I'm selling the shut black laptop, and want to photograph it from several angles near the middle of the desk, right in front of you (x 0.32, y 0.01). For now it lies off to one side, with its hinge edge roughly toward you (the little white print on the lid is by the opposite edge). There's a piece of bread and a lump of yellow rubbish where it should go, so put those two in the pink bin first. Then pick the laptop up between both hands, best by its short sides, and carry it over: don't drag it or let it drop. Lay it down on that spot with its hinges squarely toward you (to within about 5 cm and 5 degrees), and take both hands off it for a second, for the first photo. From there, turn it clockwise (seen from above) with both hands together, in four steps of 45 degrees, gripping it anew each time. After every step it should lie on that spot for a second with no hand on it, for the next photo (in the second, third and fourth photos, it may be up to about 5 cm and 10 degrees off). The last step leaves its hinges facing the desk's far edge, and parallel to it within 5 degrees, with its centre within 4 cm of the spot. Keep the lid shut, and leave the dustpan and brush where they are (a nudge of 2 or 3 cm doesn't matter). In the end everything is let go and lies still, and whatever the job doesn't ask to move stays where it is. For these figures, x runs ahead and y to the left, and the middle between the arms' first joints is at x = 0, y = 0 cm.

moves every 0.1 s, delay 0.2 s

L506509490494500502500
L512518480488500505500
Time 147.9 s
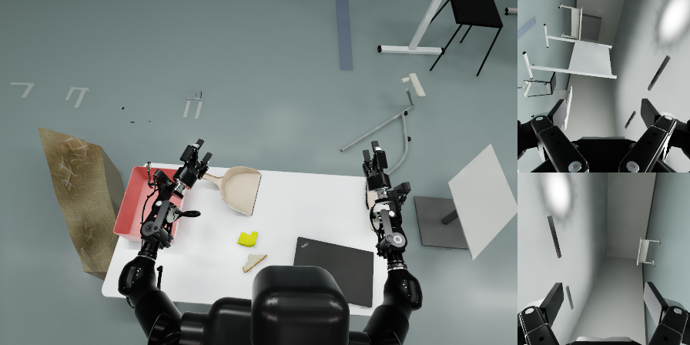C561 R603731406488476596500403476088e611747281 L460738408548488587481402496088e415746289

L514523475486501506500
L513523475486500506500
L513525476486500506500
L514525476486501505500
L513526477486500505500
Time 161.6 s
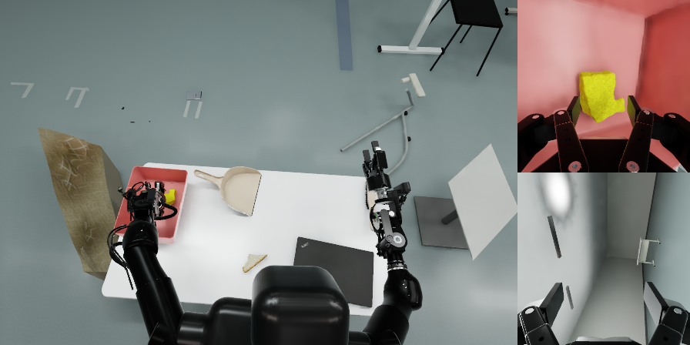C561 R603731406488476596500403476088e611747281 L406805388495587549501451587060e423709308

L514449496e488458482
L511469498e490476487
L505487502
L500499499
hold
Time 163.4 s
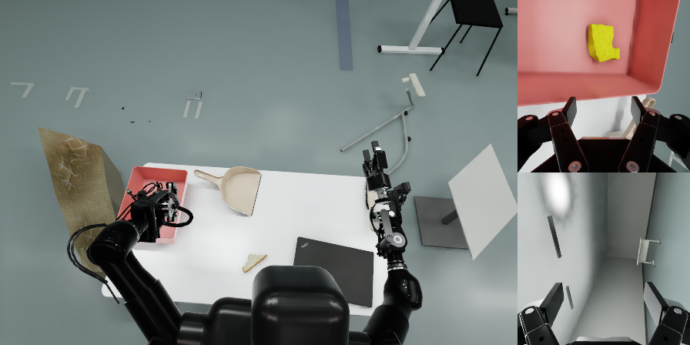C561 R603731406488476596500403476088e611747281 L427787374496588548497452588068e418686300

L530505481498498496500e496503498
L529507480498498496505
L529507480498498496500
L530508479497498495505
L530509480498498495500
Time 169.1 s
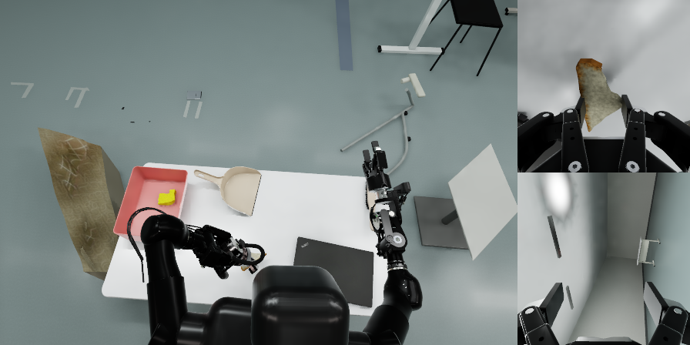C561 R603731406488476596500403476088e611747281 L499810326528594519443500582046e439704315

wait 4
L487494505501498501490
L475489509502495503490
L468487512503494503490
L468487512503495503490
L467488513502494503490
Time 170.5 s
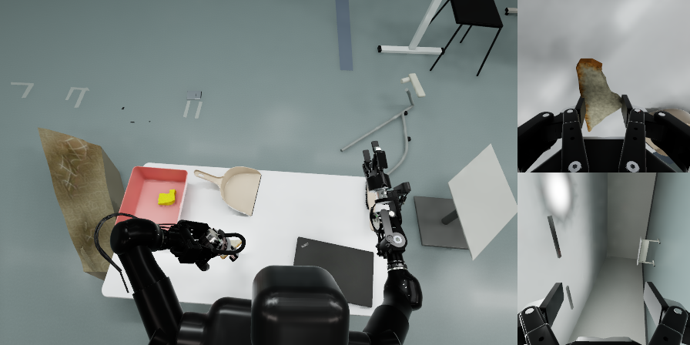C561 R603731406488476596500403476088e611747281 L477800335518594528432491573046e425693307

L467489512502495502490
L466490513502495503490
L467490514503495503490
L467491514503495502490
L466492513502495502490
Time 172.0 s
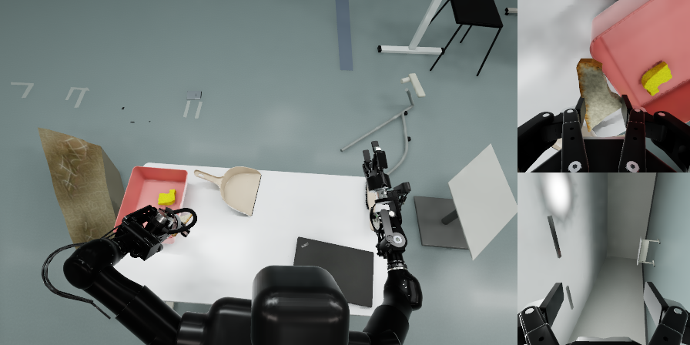C561 R603731406488476596500403476088e611747281 L427788355500592540420476555046e407687289

L464503511502496502490
L465506511501496502490
L465508511501496502490e503504507
L466511511501497502490
L467513511501497503490
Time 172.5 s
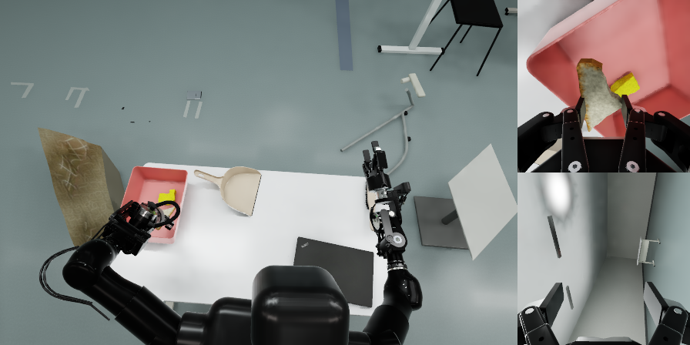C561 R603731406488476596500403476088e611747281 L410790361495590543417472548046e406689289

L468517510500497503490
L471521508500498502490
L474525507500498502490
L477528506500497502490
L482532505
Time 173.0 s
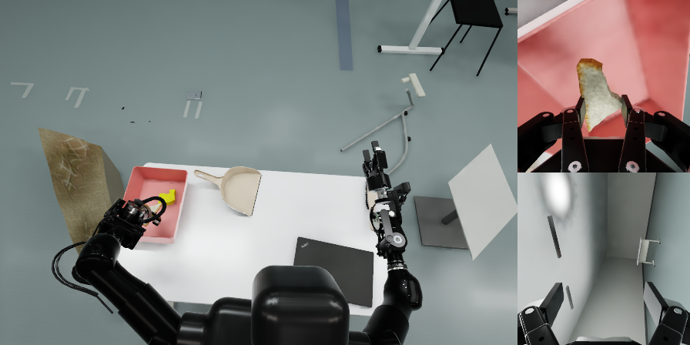C561 R603731406488476596500403476088e611747281 L397796367490589544416469544046e408695294

L485535503500498502490
L490537501
L493538500500498502490e504534506
L497524499500499501520e501522502
L498511496500500500520
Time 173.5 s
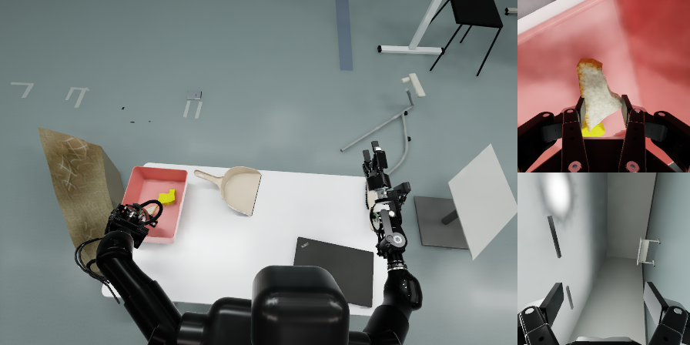C561 R603731406488476596500403476088e611747281 L389813370486588546415466540046e411708300

L499501499500500500518
hold
hold
hold
hold
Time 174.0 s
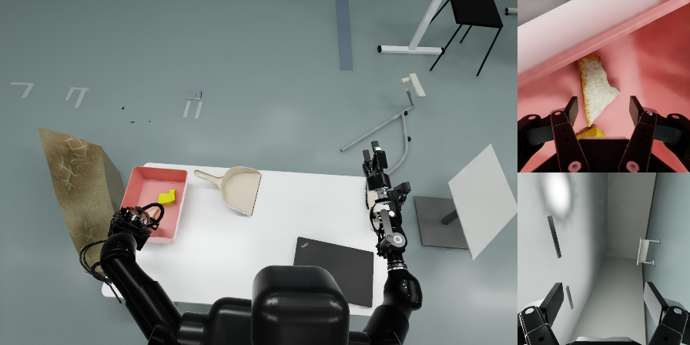C561 R603731406488476596500403476088e611747281 L389816369486588545414466539064e411710300

L500484500
L500468500
L500452502
L502446502
L510445501
L516447499
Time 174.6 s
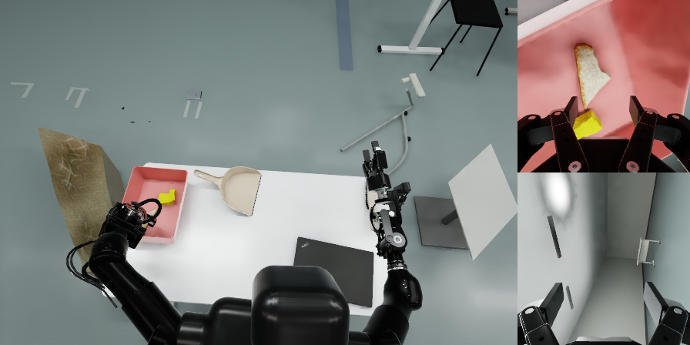C561 R603731406488476596500403476088e611747281 L389800369485589544415466540064e408701296

L512467500e491485482
L504487502e494497491
hold
hold
hold
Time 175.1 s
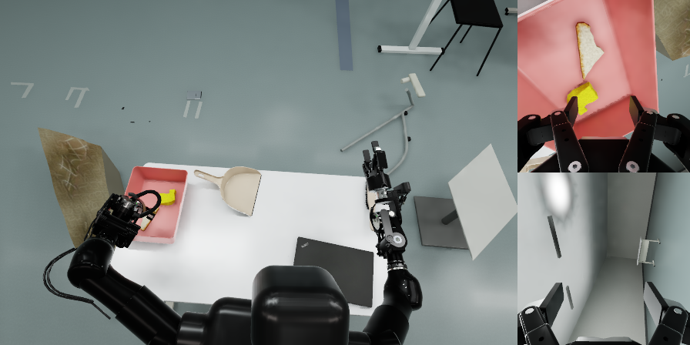C561 R603731406488476596500403476088e611747280 L393787368486588545415466540064e405692289

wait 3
R501509494495498497500 L514499497501503501500
R501517487489496494500 L528497493501506502500
R504521483487495492500 L538497492501508501493
R503520483488494492500 L537496493501509501493
R503522483488495492500 L537498492501509501491
R503522482488495492500 L536498493501509501495
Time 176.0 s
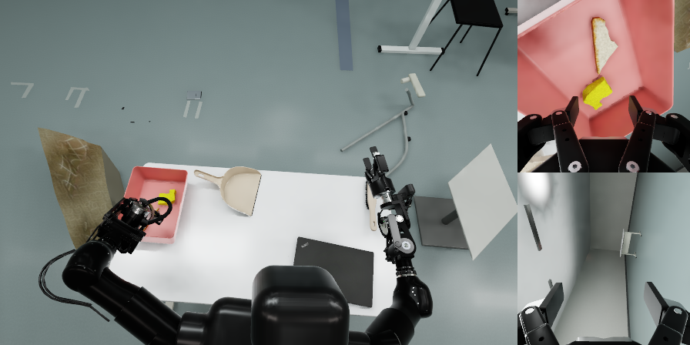C561 R604739400479494598492401492088e618744274 L405786365488587547420463547059e404691287

R503522481487494492500 L537500492501510501493
R504521481487495492500 L537500493501510501495
R504521480488495492500 L538501492501510501493
R503522480488495493500 L537501492501511502500
R504522480488495493500 L538502492501511502494
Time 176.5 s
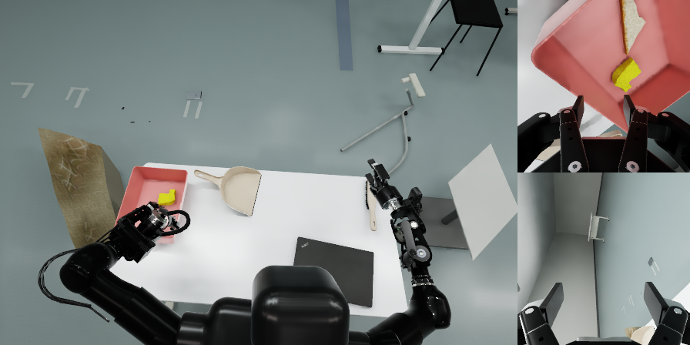C561 R605750391471519594479403513088e625739268 L422787360494586550429461558049e405689288

R503521480488495493500 L538502493502511502500
R504521480488495493495 L538503492501512502493
R504520480489495493495 L537504490501512502495
R504519480490496493500 L537504491501513502493
R503519480489496493500 L537506490501513502495
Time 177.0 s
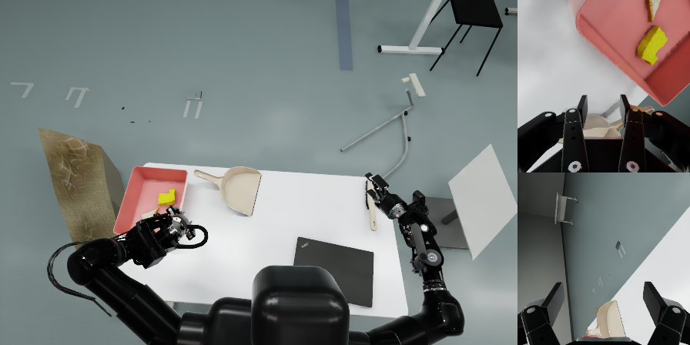C561 R606760381467541585467410530085e629733264 L439787356500585553441457569041e408689292

R503521479489495494500 L537506491501513502493
R503519479490495494500 L538506490501513502495e519499518
R504519479490496494500 L538506491501514502494e520499518
R504518479490496494500 L537506491501514503500
R504518479491496494500e504484498 L536506491501514503495
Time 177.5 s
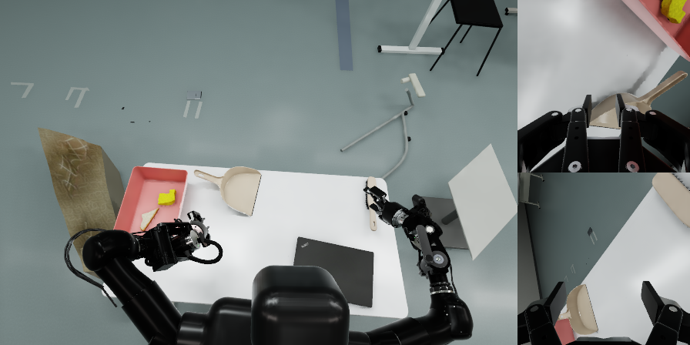C561 R607770371466560573455422543083e631729262 L457790352509583554459453578031e415689299

R503518479491496494500e504482498 L537507490501515503500
R505518478490496494500 L536507490501515503500
R504518479491496494500 L536507489501516503500
R504518479492496494500 L536508490501516503500
R503518478491496495500 L536508490501516503500
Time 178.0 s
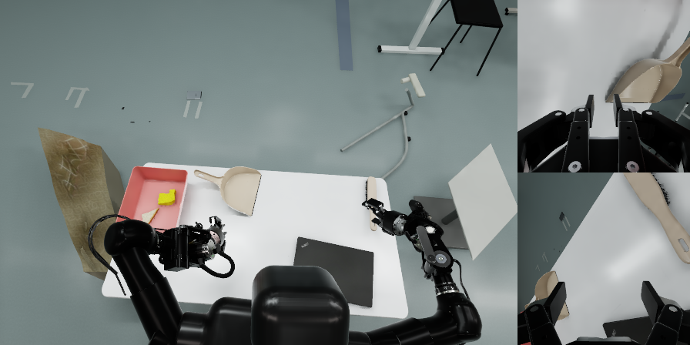C561 R609781359468575557444436553083e633722260 L476793347519583553485449585026e426691307

R504519477491497495500e502485500 L536508491502516503500
R504518478492497495500e502483500 L536508490502516503500
R506517477492496495500 L536509490502517503500
R504516477492496495500 L536509491501517503500
R504517477492497495500 L535509491501517503500
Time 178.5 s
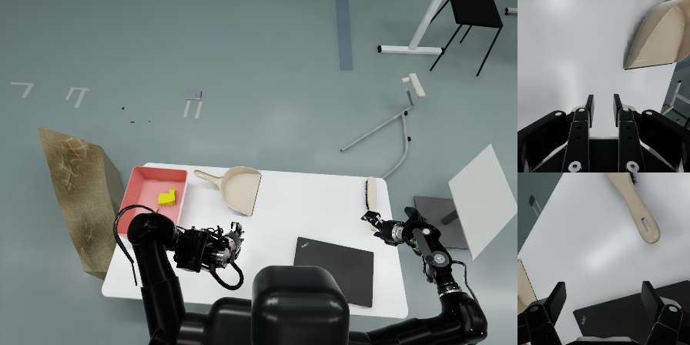C561 R610789349471585545436448557083e633719260 L492796342528582550509446584026e437694312

R503517477493497496500 L535508491502518503500
R504518476493497496500e501489500 L535508491502519504500
R504518476493497496500e500487501 L535509491502518504500
R505516477493497496500 L535509492503518504500
R505516477493497496500 L535509491502519504500
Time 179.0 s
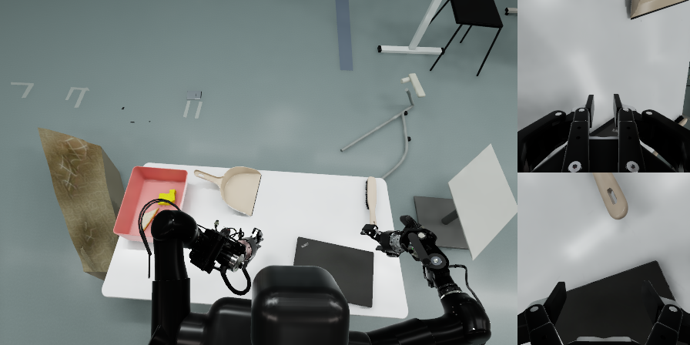C561 R612799336476592530429462559083e634716259 L511801337539583541540445573026e452696315

R505516476494498496500 L534509492502520504500
R504517475494498496500 L534509493503519504500e519511501
R503510484496498498500e500492502 L520506496502511502500e505512502
R502509486497499498500e499491503 L518506495501509501500
R504508487497499497500 L519507495501512502500
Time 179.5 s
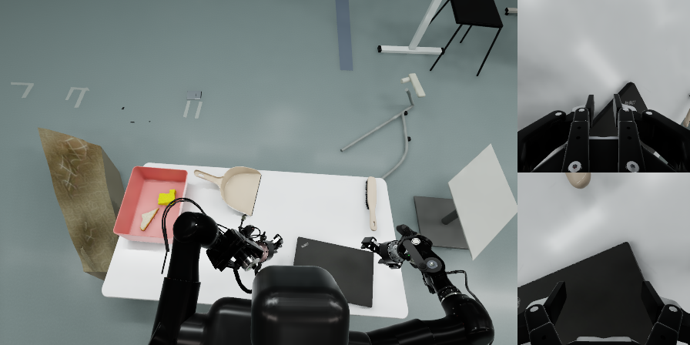C561 R613806325480596519424472559083e634714259 L527805332545584531563445555026e463699315

R502509485496498498500 L520507494501512503500
R502505491 L511504498501507502500e499510502
R502505491498499499500 L510503498501506501500e494513503
R502505491 L509504499500505501500
R501506491498500499500e499494503 L510504498501505501500
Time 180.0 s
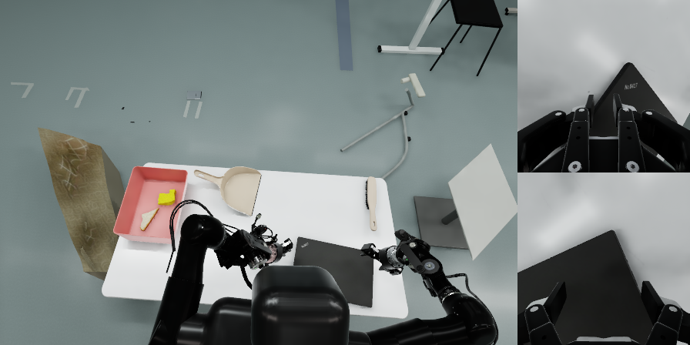C561 R614809320482597515423477559083e634712259 L534807330547585525573447543026e467702315

R501505492e499493504 L509503497501505501500
R501502495499499499500 L507503497500505501500e497510502
R502502495 L506503499500505501500e494512502
R502503495499499499500 L506503500500503501500
R501504494 L506502499501503501500
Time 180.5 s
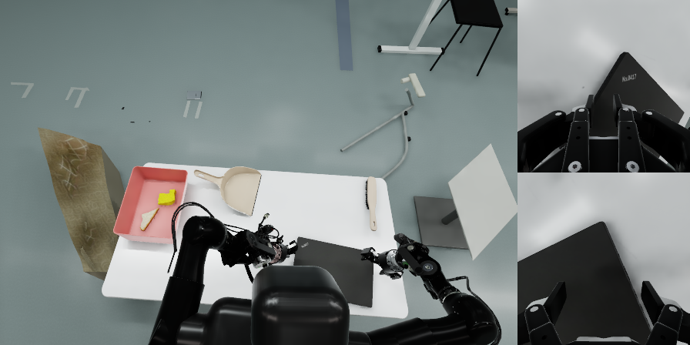C561 R615811317483598513422479559083e634711259 L538808329548585522577447536026e467705315

R500503496 L505501498
R500501497 Le496505501
Le495505501
hold
hold
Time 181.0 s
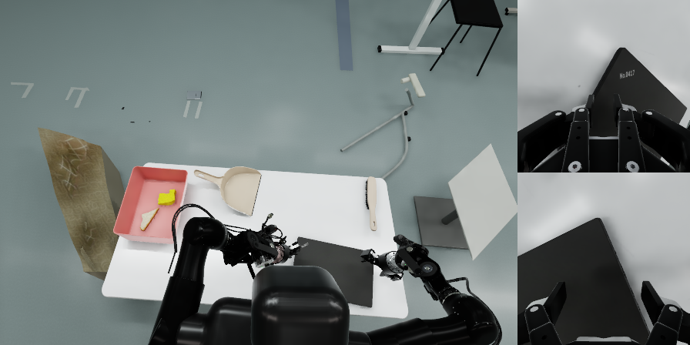C561 R615812316484598513422480559083e634711259 L540809328548585521579448533026e467708315

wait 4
R498503501 L501502500
R497505501499500500500 L502504500
R495506502 L504505499
R495506502 L504505498499501501500e497512501
R496504501 L502504498e494512501
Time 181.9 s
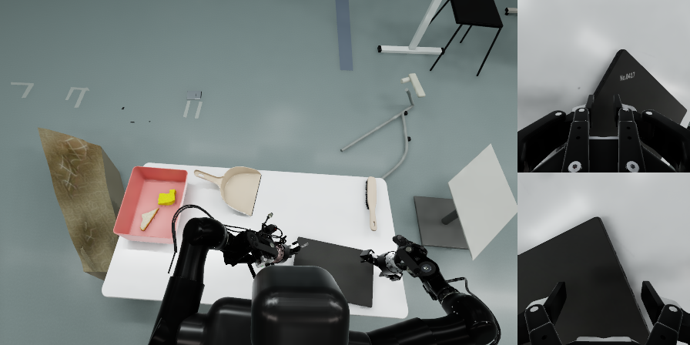C561 R614813316484598512421480559083e633711260 L540810329548585521578448533026e466709315

R498505500e498497508 L501505499
R499506500e497497509 L500507500
R500506501 L500507499
R500506502 L501507498e494514500
R500507501 L501507499e493516500
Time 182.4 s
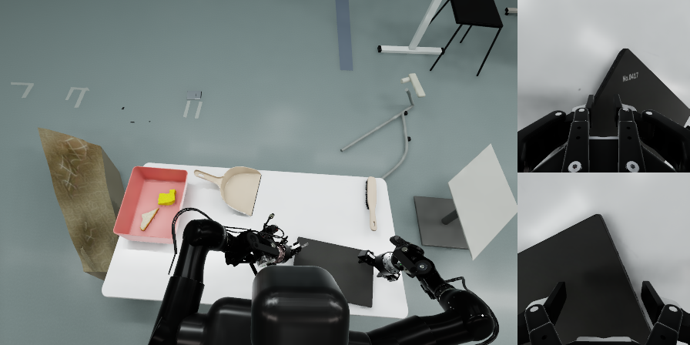C561 R613816316484598511422480559083e633711262 L541812329547586520579449533026e465714315

R499506500 L500507499
R499506500 L499507499
R499507501 L500507499
R500506500 L501506498
R500505500 L501504498e495511499
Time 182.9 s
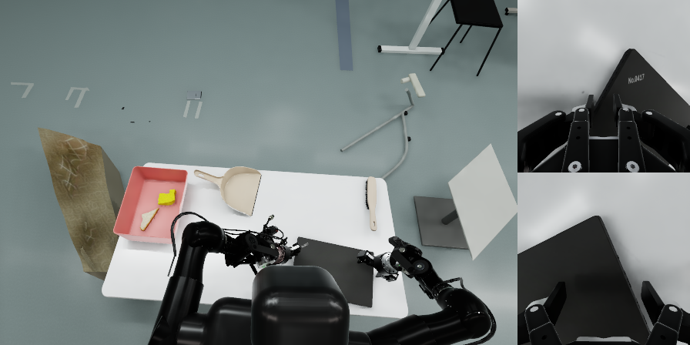C561 R613819316484598512422480559083e632713264 L541816329547586520579449533026e464719315

R500504500e497498507 L501504498e493513499
R499504500e497498507 L500504499
R500503502 L500502500
R499503502
R500503501
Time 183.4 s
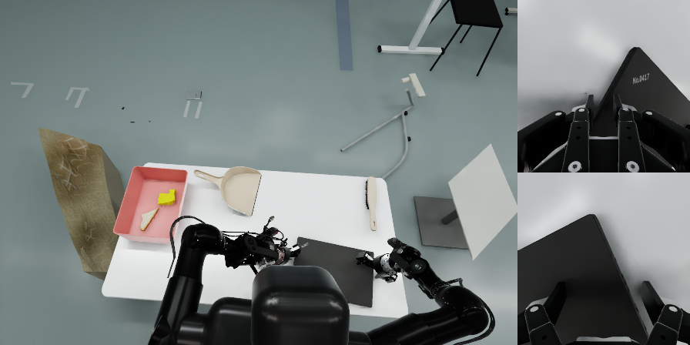C561 R613821316484598511422480559083e632713266 L541817329547586520579449533026e462722315

R500503500 Le495507499
R500500500 L500500500
L500500500500500500500
R500499500
R500498500 L502499500
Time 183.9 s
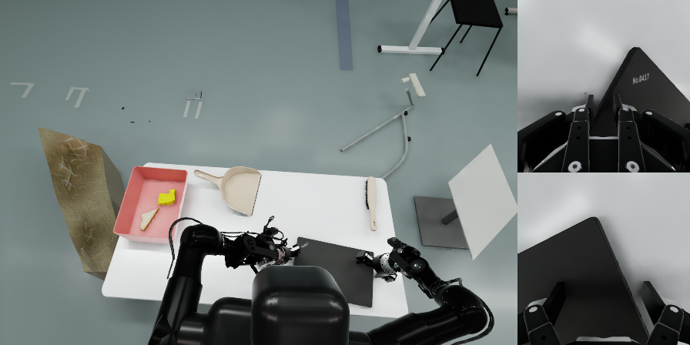C561 R613822316484598512422480559084e632713266 L541817329547586520579449533026e461724315

hold
hold
R496498502 L504501499
R492498503 L507502498
R491499503 L508503496500500499500
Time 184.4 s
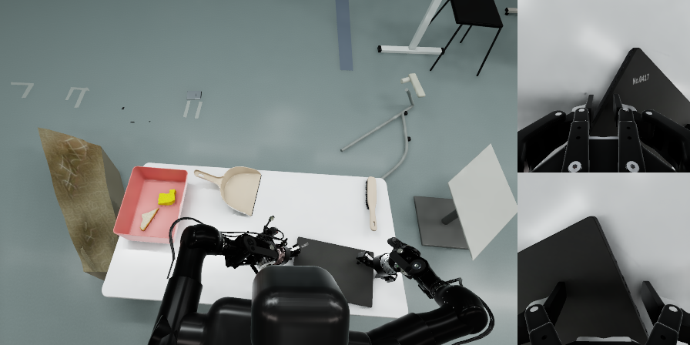C561 R613821316484598511422481559083e632713266 L542817329547586520579449532026e462724315

R491500504 L508502496e500511498
R490499504501500501500 L508499496500501499500
R489498505501499502500 L509497494499501498500
R485497506501498503500 L513495492499502497500
R481496508502498504500 L517493489499503496500
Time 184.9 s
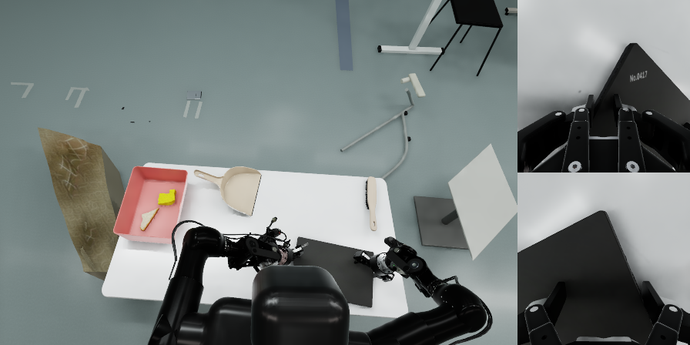C561 R611822317485598511422481559083e631713267 L544818328547586521579448532026e463726314

R478494509502498505500 L520490487499504496500
R475492510503497506500 L523488486499504495500e501507498
R475487509502497506500 L522483487499504494500e499505499
R475482509502498506495e499489503 L520478489499503494500
R475474509503498507505e500485500 L517471492500503495500
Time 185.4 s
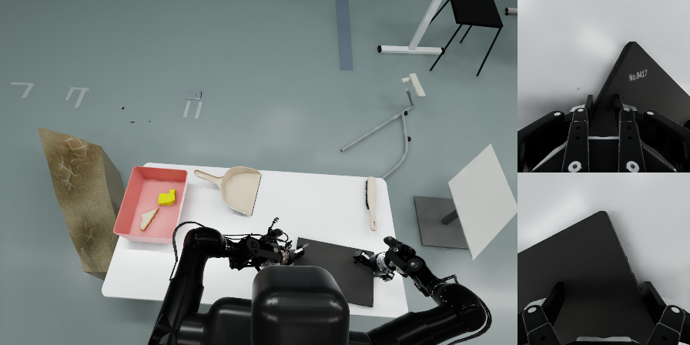C561 R611821317487598511421483558085e631713267 L545818327547586520580449532028e463727314

R476470507503498507500 L518465494500503494500
R476479506502498507500 L518472495500503494500
R476489506501498507500 L518482495501503494500
R476494505501498507500 L518487494501503494500
R476494506502498506500 L518487494500503494500
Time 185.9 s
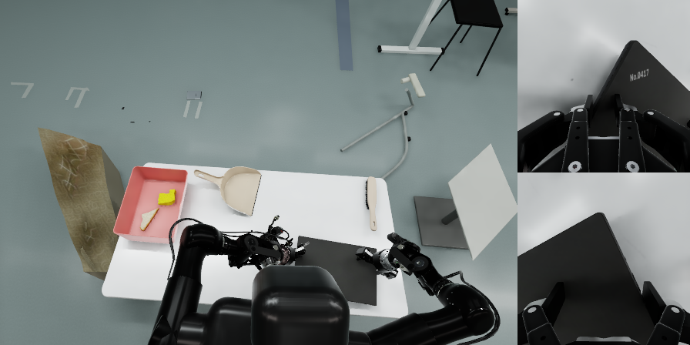C561 R611813317487598512421482558085e632708265 L544811326547586519580450532029e461723315

R476494507502498506500 L518487494500502494500
R476494506502498507500 L518487494500503494507
R477494506502498507500 L519487494500503494500
R477494506501498506500 L519488494500503494500
R477494506501498506500 L519488494501503494500
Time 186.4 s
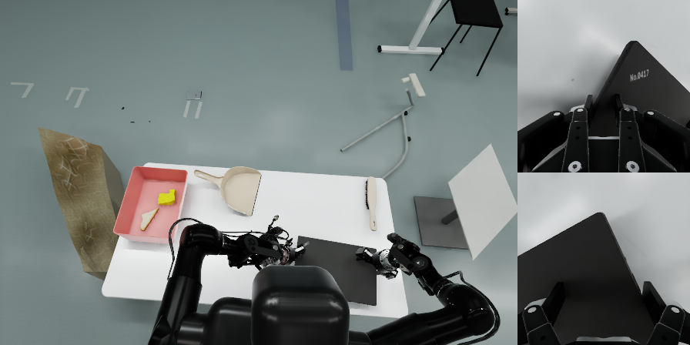C561 R611813317486598512421482559085e632708265 L544811326547586519580450533029e461723315

R476492507502497506500 L514486495501502494500
R475490508502497506500 L510484497500502495500
R471490509502497506500 L505484499500502495500
R468490510502498506500 L503485501501502495500
R463493511501497506500 L498488501501501495500
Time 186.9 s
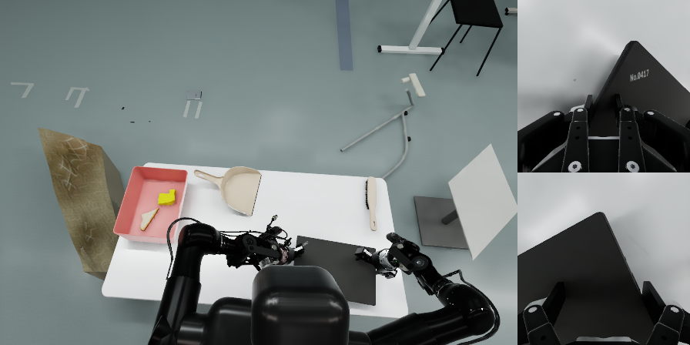C561 R609812318486598512421482558084e631707266 L542810327547586519580449533029e458722315

R461493512502497505500 L495489502501501495500
R457494513502496505500e491496519 L491490503501501495500
R456494512501496505500e489495521 L490491503501501495500
R456494511501496505500 L489491502501501495500
R456494510501496505500 L490491501501501495500
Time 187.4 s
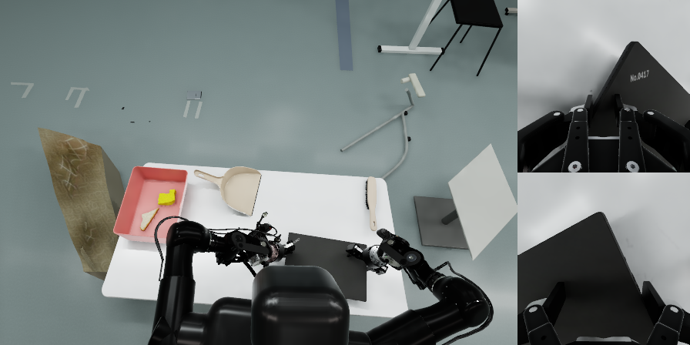C561 R601812321485598512420481557084e629707271 L534809330547586520579449534029e451720316

R456494509501496505500 L490490501501501495500
R457494510501496505500e485495521 L490490502501501495500
R456494510501496505500e483492523 L489490502501501495500
R457494510501496504500 L490490501501501495500
R458494509501497504500 L490490500501501495500
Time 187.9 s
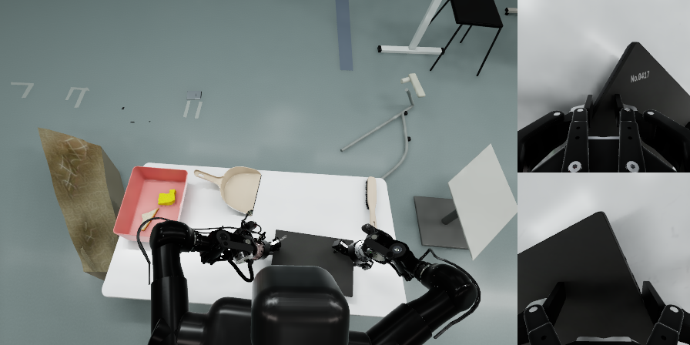C561 R588812325485598511419481555084e625707279 L521809332546586522578449537029e440718315

R458494508501497505500 L491490499501501495500
R458493509502496505500e480492520 L490490500501501496500
R457493509501496505500e476489522 L490491501501502496500
R459493509501496504500 L491490500501502495500
R459494508501497504500 L491490500501501495500
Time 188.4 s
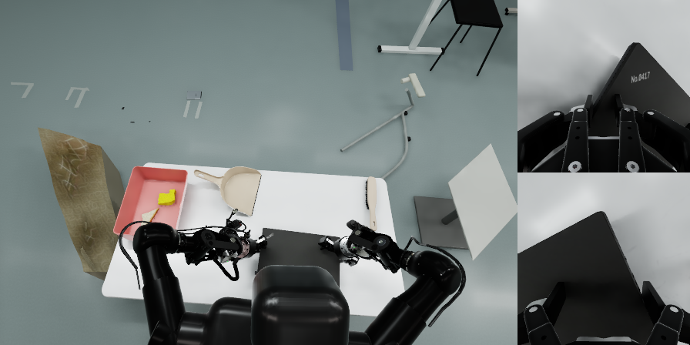C561 R574811329484598511417481552084e616705289 L507809334545586523577449539029e429715312

R459494507501497504500 L491490500501501495500
R458493508502497504500e474492517 L490491500502501495500
R458494508501497504500e471490517 L490492500502501495500
R459495508501496504500 L491493498501502495500
R461497507501496504500 L493494499500502496500
